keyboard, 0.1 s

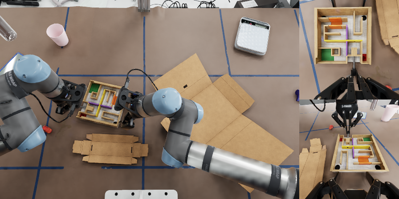R -101 782 230, -53 84 12, 23 0 97, 88. L -314 767 260, 0 100 0, -23 0 -97, 11. Camera 792, 1 94 35, 100 -1 0

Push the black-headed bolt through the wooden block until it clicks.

L> d5 s1 x11
